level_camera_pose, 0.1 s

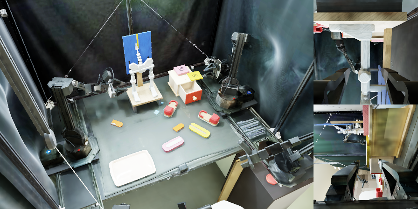R 321 1041 1269, -93 -1 -37, -1 100 0, 43. L -196 985 1075, 91 21 35, -35 0 94, 52. Camera 1153, 0 73 68, 100 0 0
R580760567407499463499600500043 L451746519591521535465500594052

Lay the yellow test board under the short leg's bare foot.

R580760567407499463499600499044 L451746519591521535465500594051
